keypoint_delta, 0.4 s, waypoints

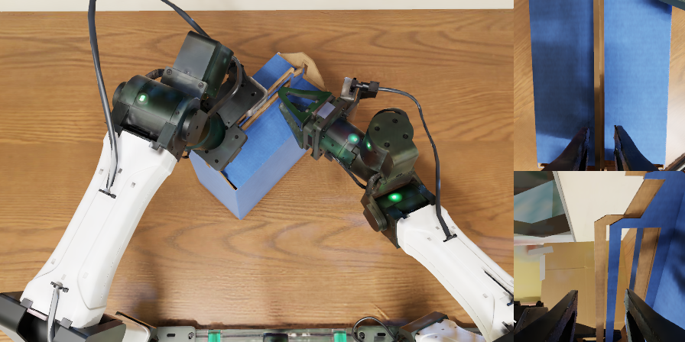R 46 608 322, -74 11 66, 7 99 -8, 36. L -49 630 265, 25 93 26, 73 0 -68, 21. Camera 883, 0 95 32, 100 0 0

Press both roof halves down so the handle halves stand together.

R498504501501499501503508500 L500500500504500497497500503
